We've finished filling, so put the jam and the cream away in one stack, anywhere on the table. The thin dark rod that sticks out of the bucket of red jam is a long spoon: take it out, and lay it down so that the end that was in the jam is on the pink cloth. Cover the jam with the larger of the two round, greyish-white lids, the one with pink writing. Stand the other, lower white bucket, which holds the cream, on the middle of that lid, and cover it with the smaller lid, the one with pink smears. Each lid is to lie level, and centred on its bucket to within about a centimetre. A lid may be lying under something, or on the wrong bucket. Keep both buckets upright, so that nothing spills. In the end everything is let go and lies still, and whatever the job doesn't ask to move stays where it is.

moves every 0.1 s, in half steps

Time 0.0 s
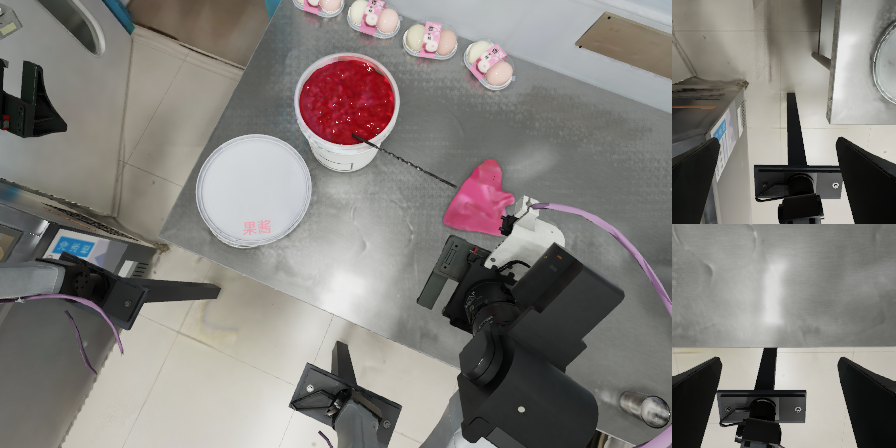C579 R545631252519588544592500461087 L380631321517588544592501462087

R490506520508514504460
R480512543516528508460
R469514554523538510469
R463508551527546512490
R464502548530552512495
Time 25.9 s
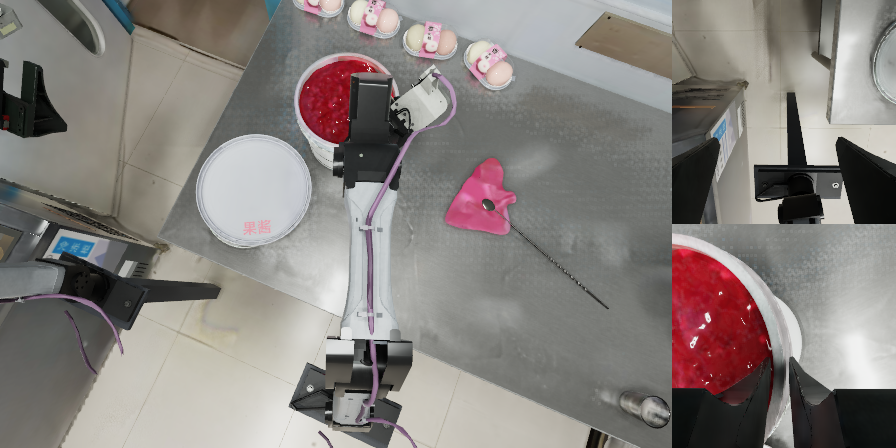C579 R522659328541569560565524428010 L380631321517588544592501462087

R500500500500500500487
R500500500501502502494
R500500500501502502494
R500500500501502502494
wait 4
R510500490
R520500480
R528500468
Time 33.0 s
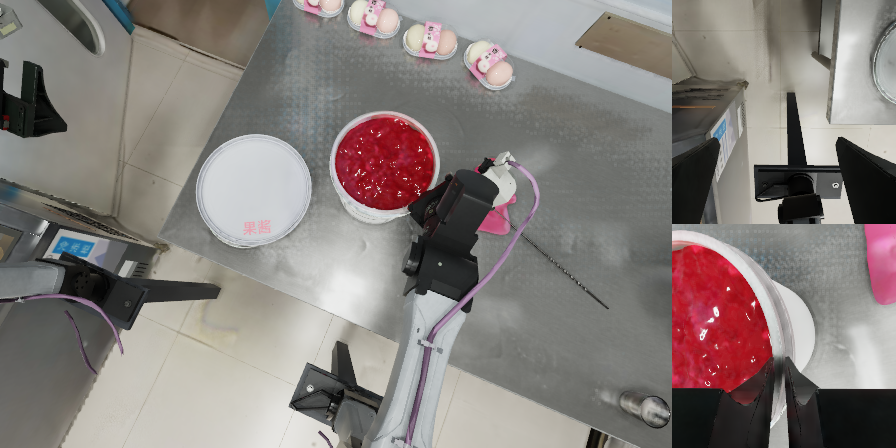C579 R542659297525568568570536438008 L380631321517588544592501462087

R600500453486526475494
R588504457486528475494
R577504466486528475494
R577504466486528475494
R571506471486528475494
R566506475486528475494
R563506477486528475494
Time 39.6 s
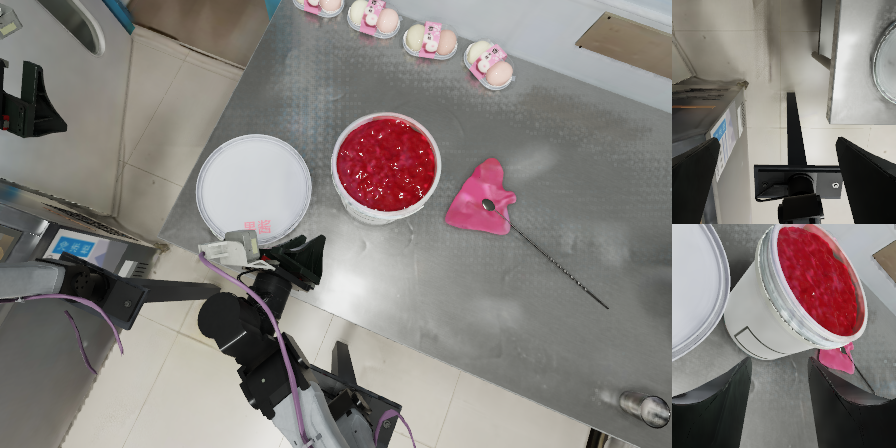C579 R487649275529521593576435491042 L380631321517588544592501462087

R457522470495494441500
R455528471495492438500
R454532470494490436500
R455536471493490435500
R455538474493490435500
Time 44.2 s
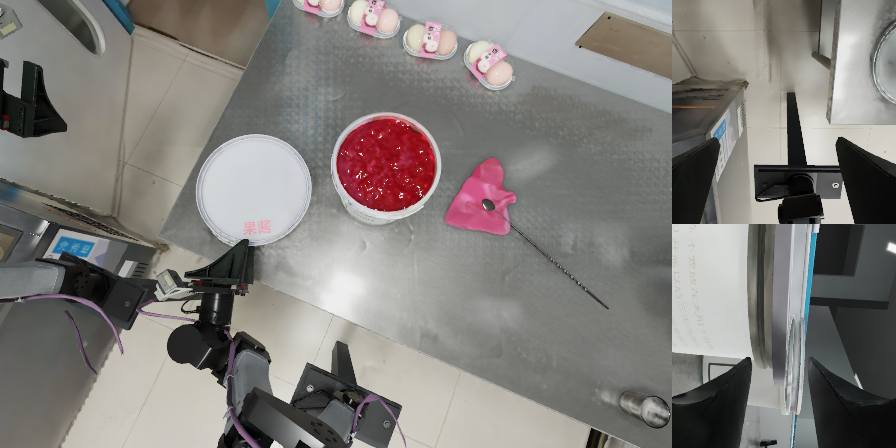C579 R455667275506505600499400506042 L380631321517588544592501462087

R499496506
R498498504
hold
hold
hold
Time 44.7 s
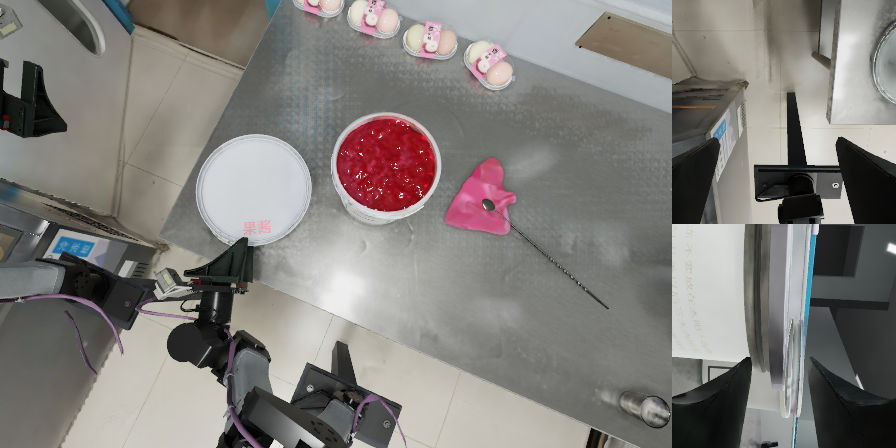C579 R455667275505505600499400505042 L380631321517588544592501462087

R502500499500500500460
R502500499500500500460
R502500499500500500480
R502500499500500500492
R502500499500500500492
R502500499500500500492
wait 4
R502482499
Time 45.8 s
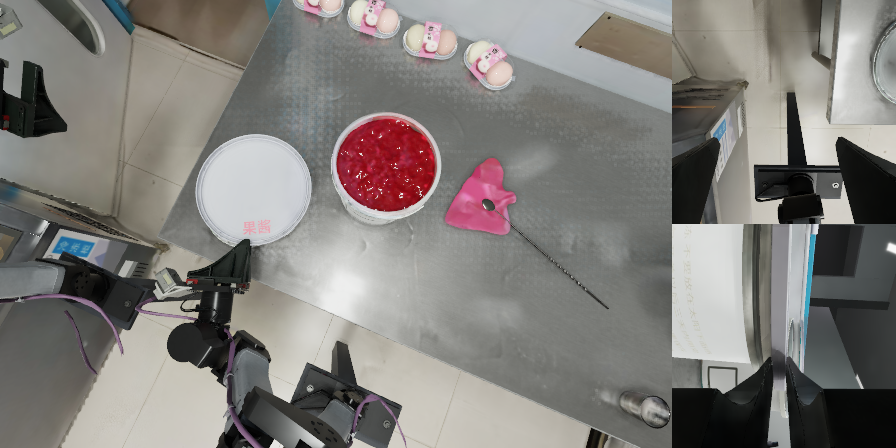C579 R455667275505505600499400505009 L380631321517588544592501462087

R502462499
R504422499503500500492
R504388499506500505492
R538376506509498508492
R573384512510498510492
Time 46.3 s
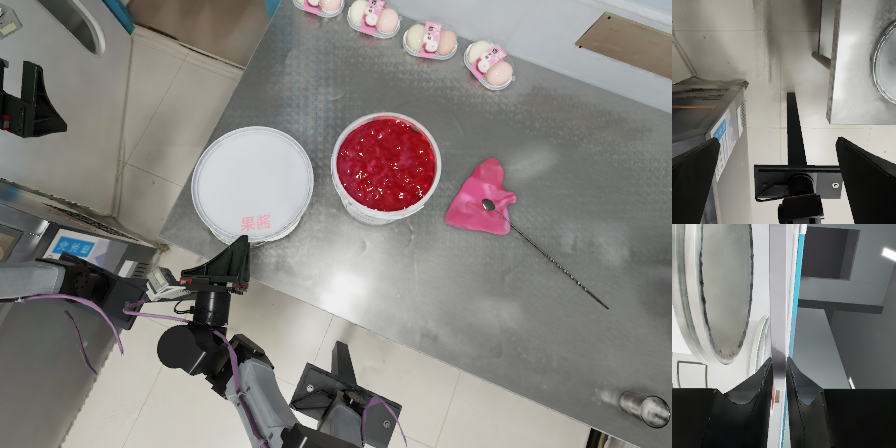C579 R459652276505505600497400505009 L380631321517588544592501462087

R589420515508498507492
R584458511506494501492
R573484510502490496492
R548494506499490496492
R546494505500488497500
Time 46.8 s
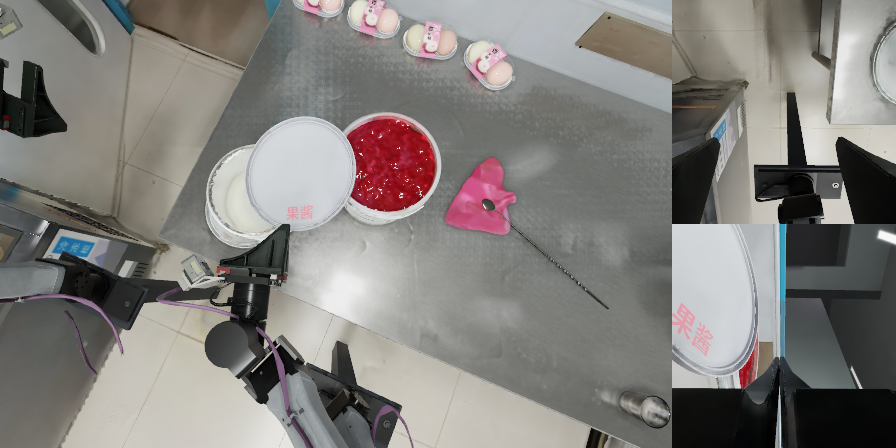C579 R477643279507501600500400501000 L380631321517588544592501462087

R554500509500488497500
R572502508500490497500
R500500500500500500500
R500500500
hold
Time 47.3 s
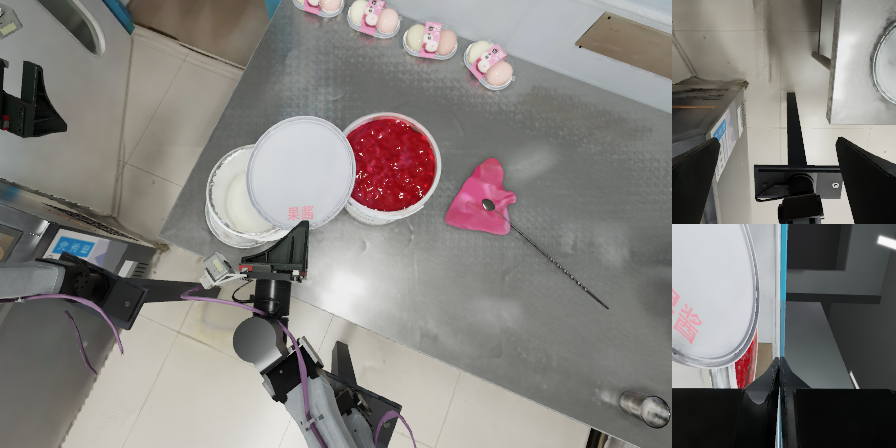C579 R485644280506502600499400502000 L380631321517588544592501462087

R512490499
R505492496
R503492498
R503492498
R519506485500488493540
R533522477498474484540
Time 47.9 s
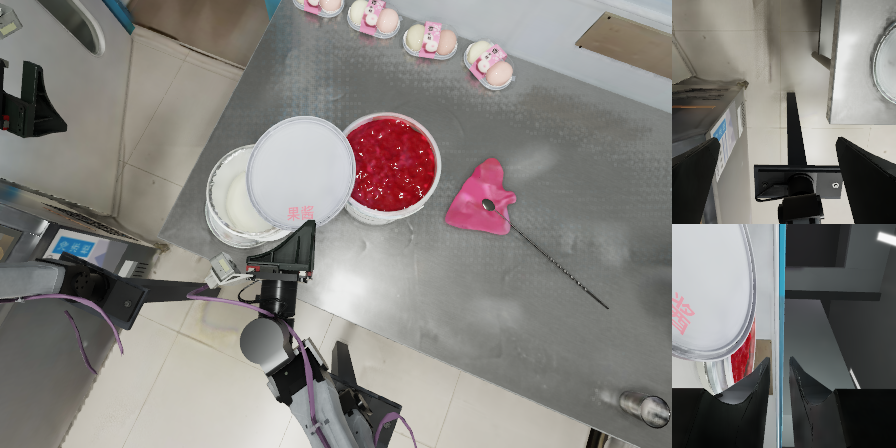C579 R489643279505501600499400501027 L380631321517588544592501462087

R535542473496462475528
R519554478492454470500
R491544489492458476500
R477542493493456478500
R476542495494458479500
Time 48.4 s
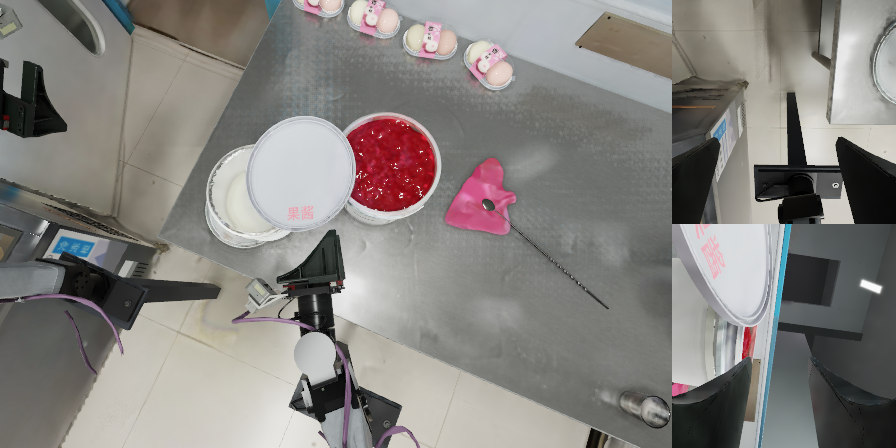C579 R496650276487505599485401503042 L380631321517588544592501462087

R482548493493462478500
R476542495494464482500
R475536497495468484500
R478534497495472486500
R480534497496476488500
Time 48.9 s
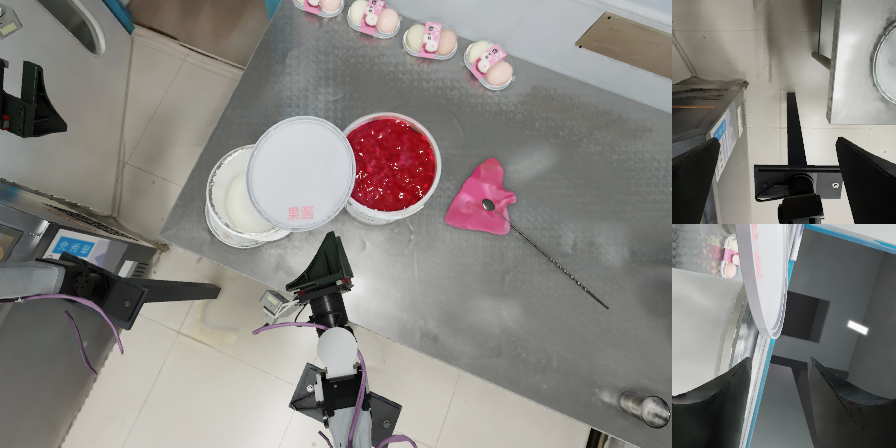C579 R496656276472509596475403502042 L380631321517588544592501462087

R483534498496478488500
R485536497494480489500
R488532497496482491500
R486524495498486494500
R489520496496490495500
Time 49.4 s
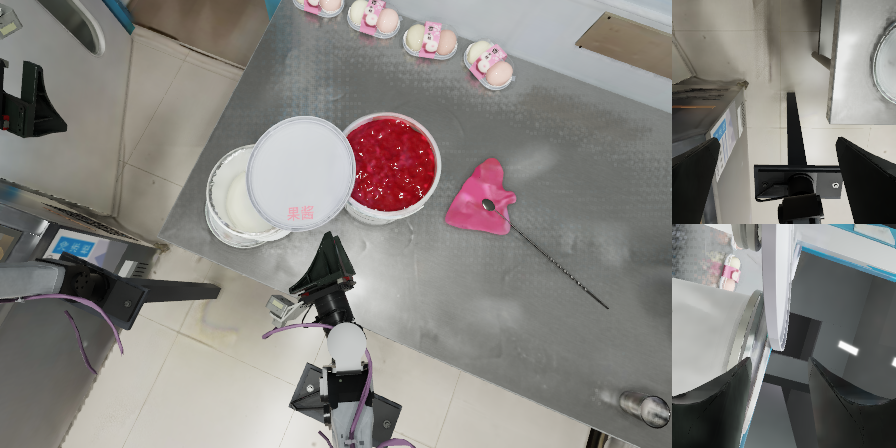C579 R495658276464511593471404500042 L380631321517588544592501462087

R491520494496494498500
R495518496
R498518497
R498514497
R499508498
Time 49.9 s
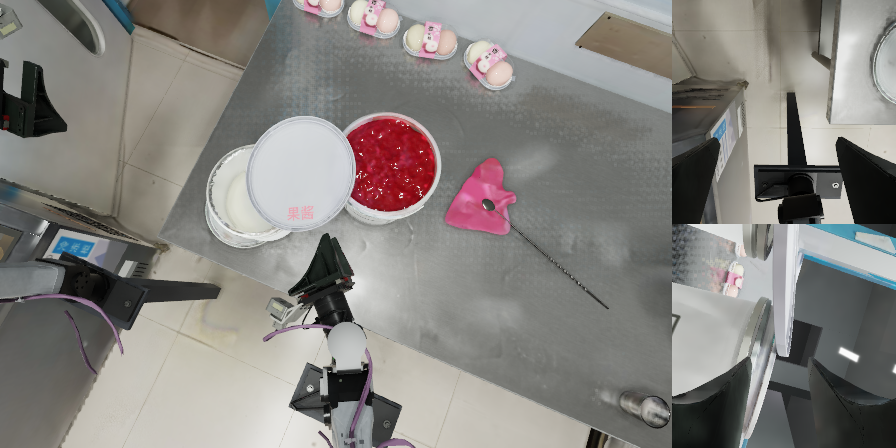C579 R494660275462513592470405501042 L380631321517588544592501462087

hold
hold
hold
hold
R493500513
R487502525
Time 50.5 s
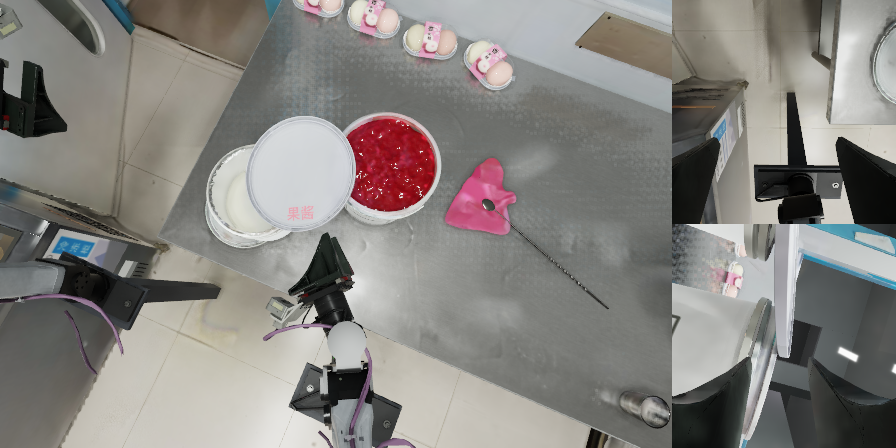C579 R494661276462512592470405500042 L380631321517588544592501462087

R486502531499502498500
R488490524
R491474524
R492470526507502500500
R491474527
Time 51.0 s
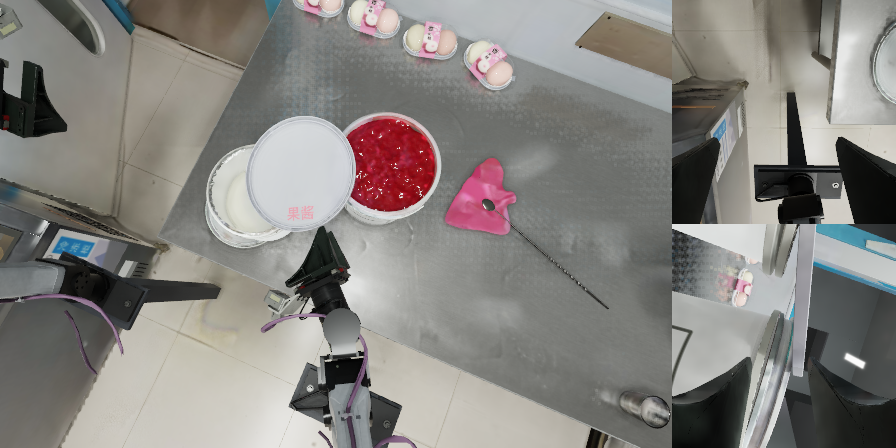C579 R492665279462516591469405504042 L380631321517588544592501462087

R489474526
R488474527
R488474527
R491476522
R495476516
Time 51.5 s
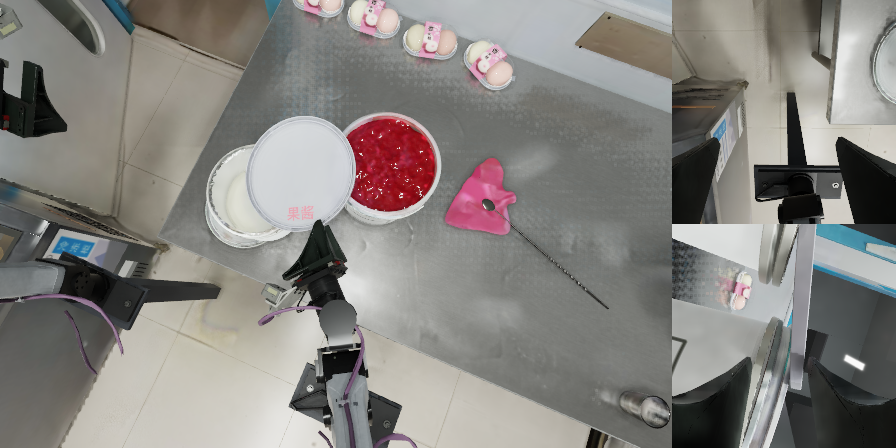C579 R490665282462516591469405504042 L380631321517588544592501462087

R495474514
R495474514
R495474514
R496474511
R497478510
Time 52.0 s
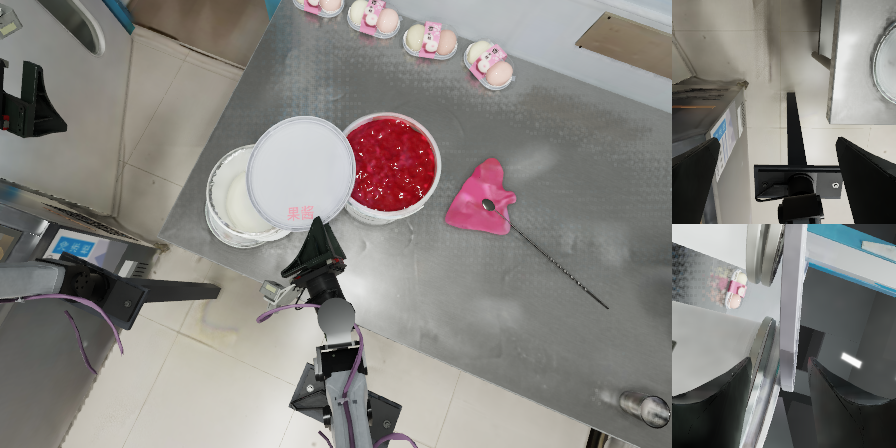C579 R490663283462515591469405502042 L380631321517588544592501462087

R501488504
R501494502
hold
hold
R499498498499500498460
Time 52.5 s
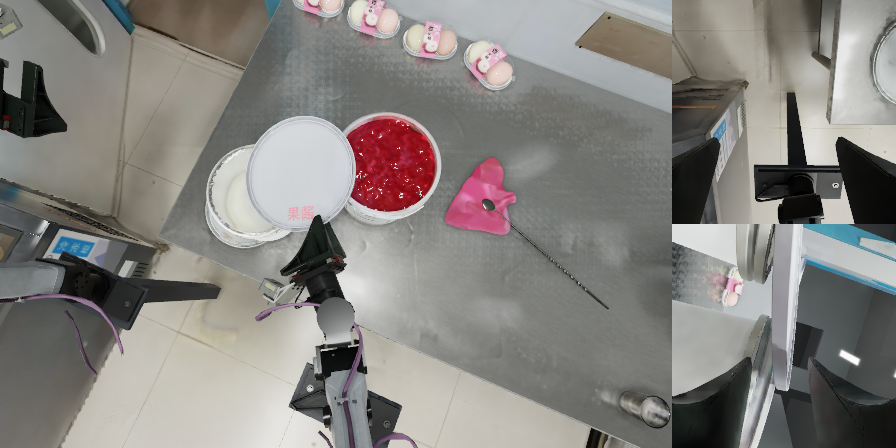C579 R490662284463514592469405502031 L380631321517588544592501462087

R497498500499500498460
R499496498500500500480
R502502499498500501491
R502504499498500501491
R502504499498500501491
R502504499
R502504499
R502504499
R502504499
hold
R500504500
R500504500
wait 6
R500490500499500506491
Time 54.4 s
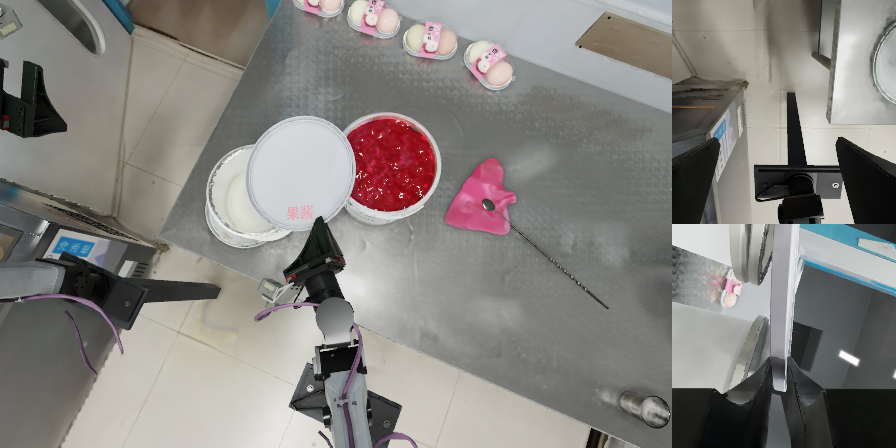C579 R490661284462514592469405502010 L380631321517588544592501462087

R499478498500500513491
R502452499502498526491
R504432502502498539491
R525426503504502542491
R544426504508504540492
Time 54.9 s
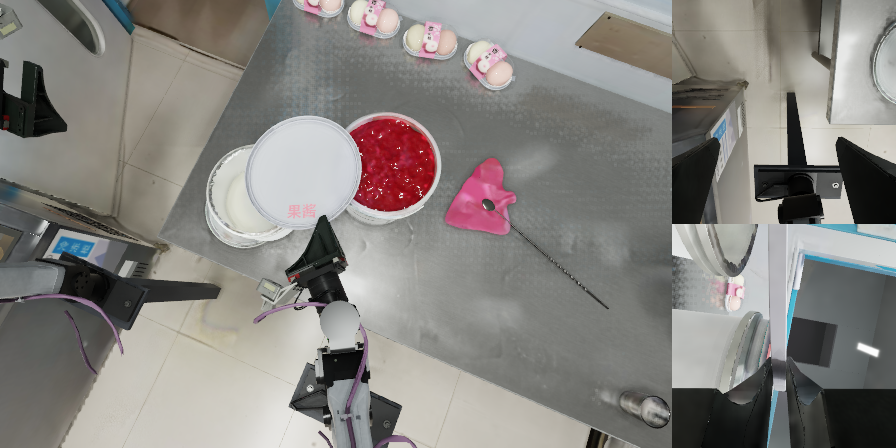C579 R493655284462509592485401504009 L380631321517588544592501462087

R562446505508506527492
R570466506506504518492
R549476505506500511492
R548478503508498507492
R555482506508500507492
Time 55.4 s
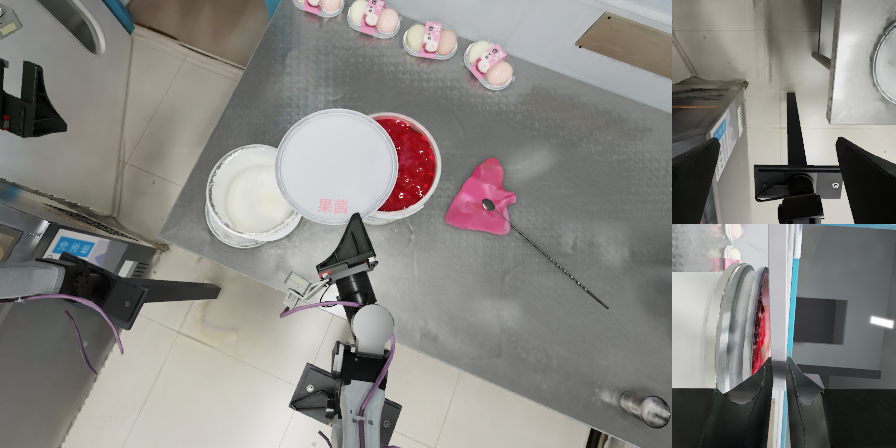C579 R506652284468505595495400504009 L380631321517588544592501462087

R548484506506500505492
R545488506505498504492
R546484505507498502492
R549484505507500502492
R528480507508498501492
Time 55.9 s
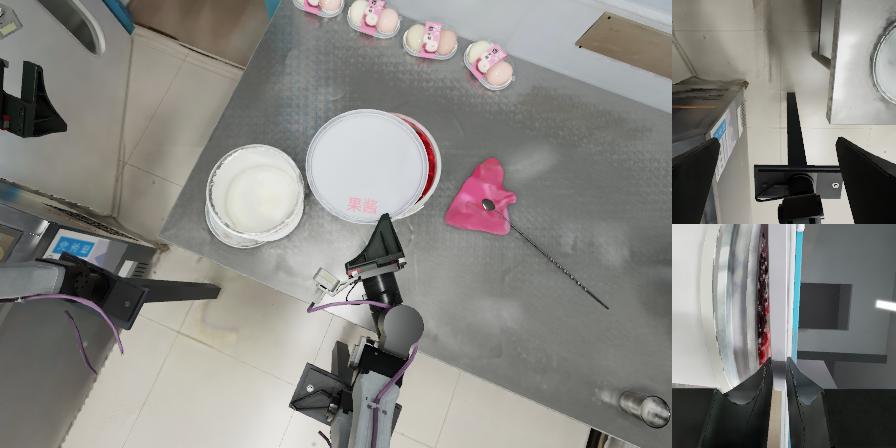C579 R519654285473504596499400504009 L380631321517588544592501462087

R522478506507496500492
R524480505507498500492
R528478507507500500492
R522480506507500500492
R520480507507500500492
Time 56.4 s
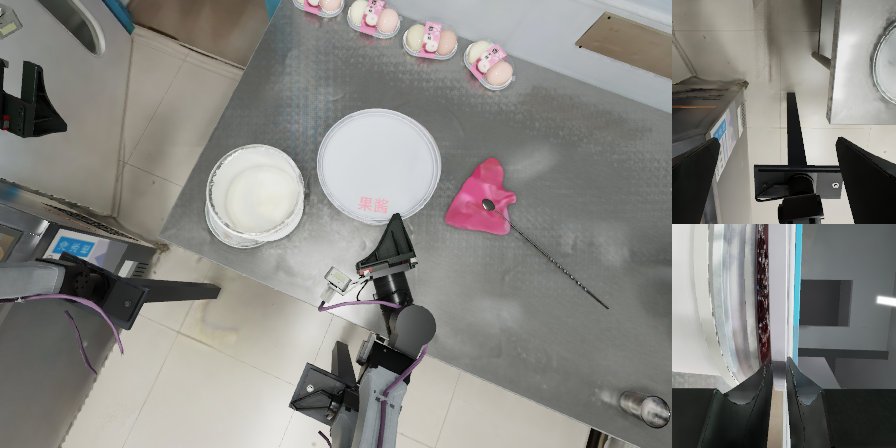C579 R524655285474503597500400503009 L380631321517588544592501462087

R519478505507500500492
R519480505507500500492
R519478505506500498492
R516480505
R512480506506498498492
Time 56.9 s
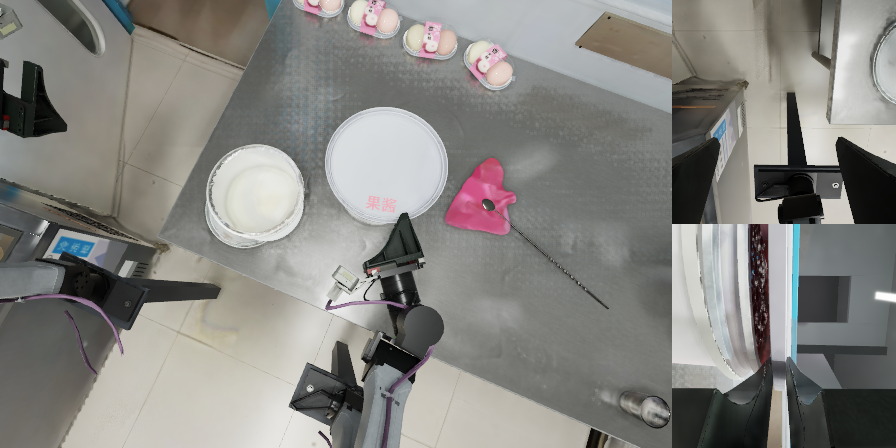C579 R527654285475502597500400502009 L380631321517588544592501462087

R506484505
R504484505
R504478505506498498492
R505478504506500498492
R505478504506500498492
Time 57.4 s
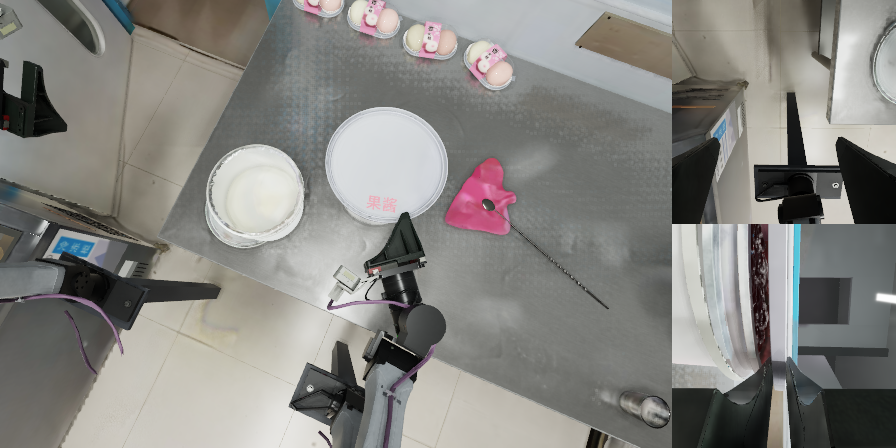C579 R528654285474502597501400502009 L380631321517588544592501462087

R504484502
R501488502
R501494502
hold
hold
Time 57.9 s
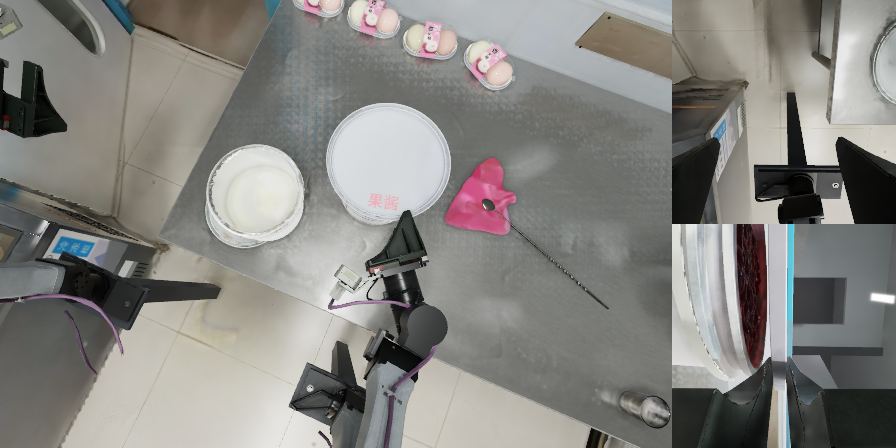C579 R528652286474500597500400500009 L380631321517588544592501462087

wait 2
R500504500
R500508500
R503518500
R503526500
R502532499
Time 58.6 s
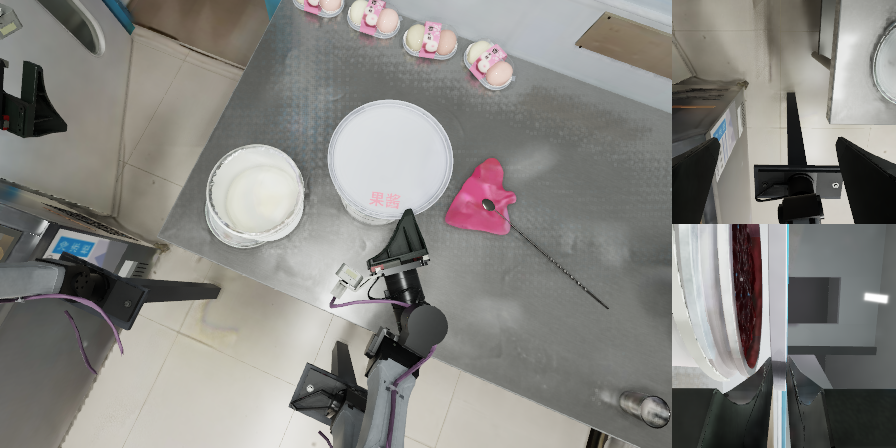C579 R529652286474498597499400498010 L380631321517588544592501462087

R499536496
R498540494494500502492
R497546492492500503492
R497544492491500504492
R496538491491500504492
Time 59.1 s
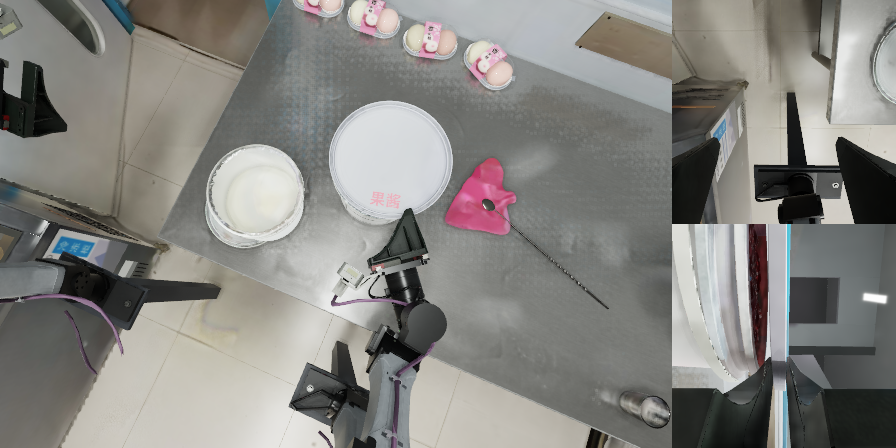C579 R529654287474498597498400497010 L380631321517588544592501462087

R496530491492500503492
R496528491494500502492
R496528491494500502492
R496528491492500503492
R497522492495500504492
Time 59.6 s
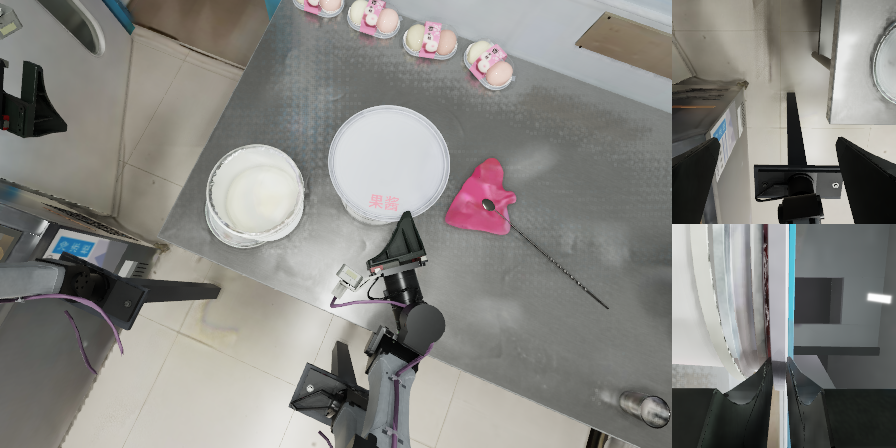C579 R529656286474499597499400499010 L380631321517588544592501462087

R498512497
R499508498
R499504498
R499504498
hold
hold
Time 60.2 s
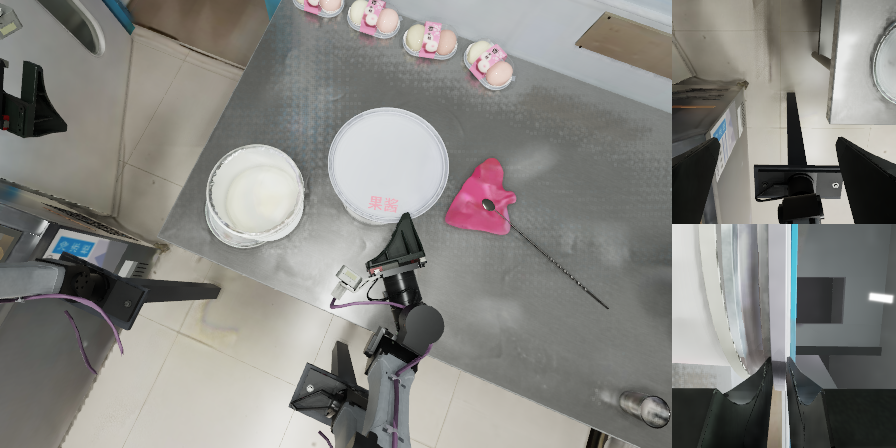C579 R529657286474499597500400499010 L380631321517588544592501462087

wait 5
R500504500497500500534
R500502500497500500534
R500500500500500500524
R501488502
R501490502
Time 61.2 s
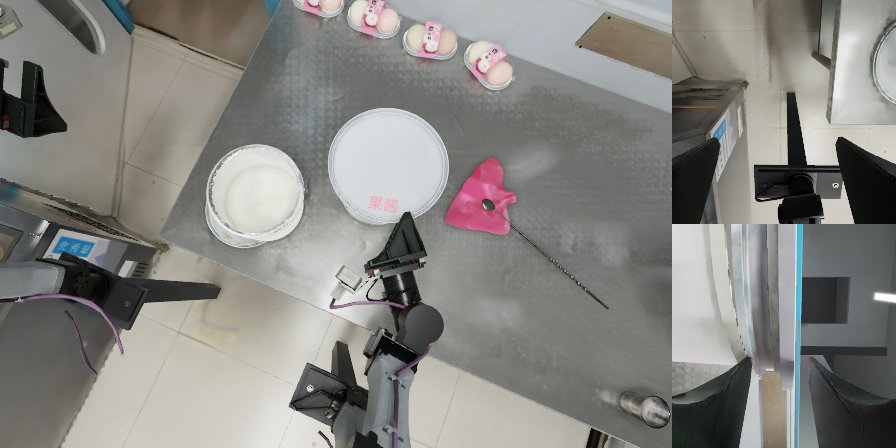C579 R528659286474501597501400501042 L380631321517588544592501462087

R501492502
R501492502
R501494502
R501494502
R501494502
R501496502
R501496502
R501496502
R501496502
R501496502
R501496502
R501496502
R501496502
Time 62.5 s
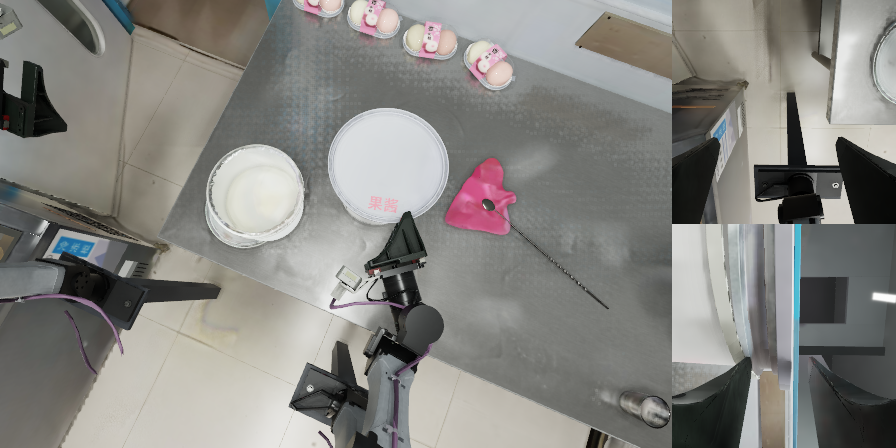C579 R528658286474500597500400500042 L380631321517588544592501462087

hold
hold
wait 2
R503502488500500500506
R506502475500500500506
R508500454
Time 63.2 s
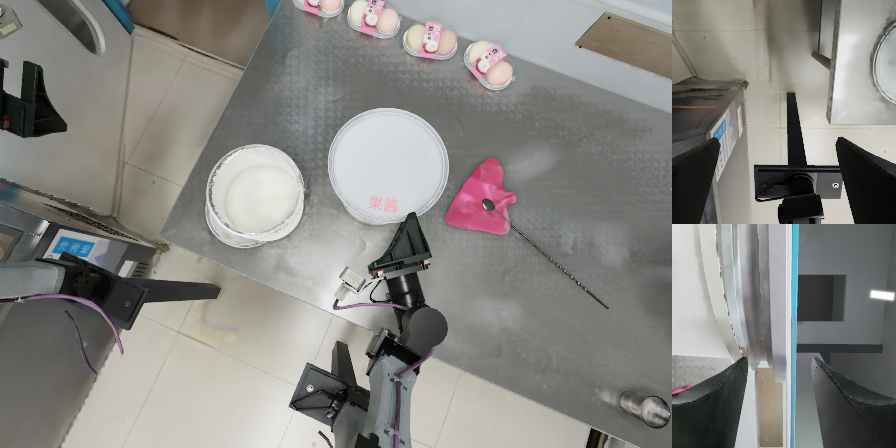C579 R531657284476499597500400499047 L380631321517588544592501462087

R504498436
R489500443494504512500
R474500459492512526500
R467500473494520535500
R472502483492530542500
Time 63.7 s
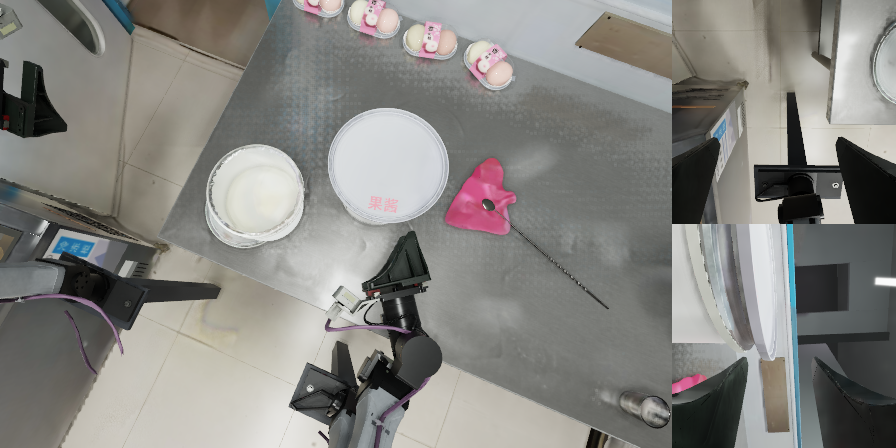C579 R527653276479498598509400500048 L380631321517588544592501462087

R480510487490538546500
R490508487491544547500
R495510486491548547500
R496508485492550549500
R493500488494550548500
